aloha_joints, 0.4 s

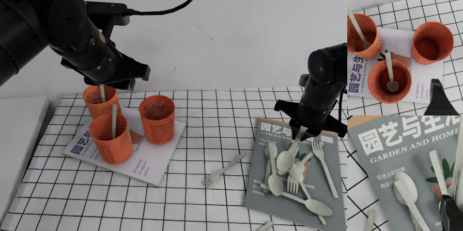R joints 8 106 -76 -7 62 51, 367 -258 93, 6 -10 -99, -62 -79 4, 9. L joints -30 90 -93 7 66 -14, 365 130 278, 50 -14 -85, -27 -96 -1, 27. Camera 2 24 580, 67 3 -74, 0 -100 -4
[-0.523, 1.576, -1.620, 0.129, 1.150, -0.245, 0.28, 0.136, 1.854, -1.335, -0.119, 1.075, 0.882, 0.09]

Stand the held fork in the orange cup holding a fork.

[-0.523, 1.576, -1.620, 0.129, 1.150, -0.245, 0.28, 0.230, 1.637, -1.136, -0.353, 0.996, 1.157, 0.00]
